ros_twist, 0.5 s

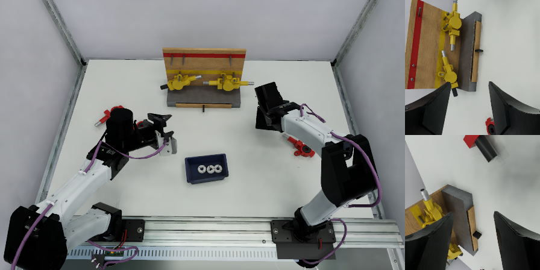R 398 -195 105, 59 -21 -77, -78 8 -62, 54. L 292 122 187, 50 -80 -32, -62 -8 -78, 54. Camera -174 16 938, 50 0 -87, 1 -100 0

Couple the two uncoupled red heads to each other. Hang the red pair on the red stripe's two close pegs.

right_twist: {linear: {x: -0.061, y: -0.123, z: -0.019}, angular: {x: 0.26, y: 0.54, z: -0.34}}
right_gripper: {position: 0.054}
left_twist: {linear: {x: 0.018, y: 0.063, z: -0.045}, angular: {x: 0.15, y: 0.52, z: 0.48}}
left_gripper: {position: 0.054}
